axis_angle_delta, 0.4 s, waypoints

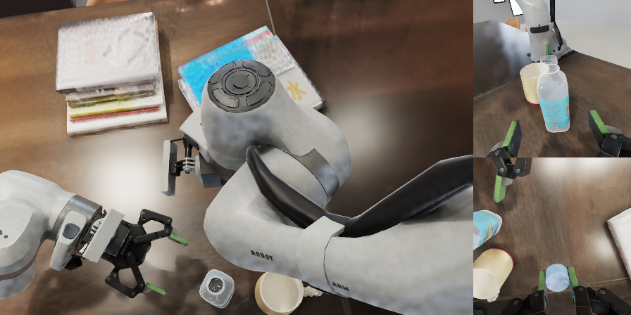R 332 2 182, 0 0 -100, 100 -3 0, 31. L 223 130 124, -48 -83 -26, -86 50 0, 88. Camera 115 36 848, 39 -5 -92, -13 -99 0

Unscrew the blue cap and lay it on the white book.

right position: 4.8 -1.7 -2.0; rotation: -0.92 -0.35 0.17 0.2; gripper: 0.0
left position: 0.1 0.4 0.6; rotation: -0.31 0.95 -0.07 0.3
